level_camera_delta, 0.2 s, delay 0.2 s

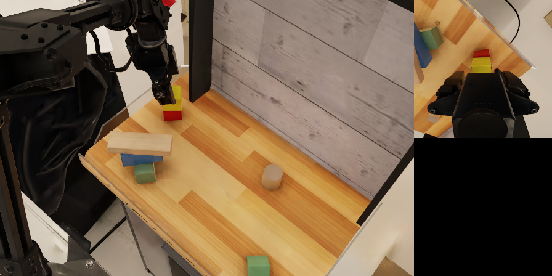R -59 518 445, 16 99 -1, 3 0 100, 51. Camera 597, 0 83 55, 100 0 0

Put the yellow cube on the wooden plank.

R499503500500499499501
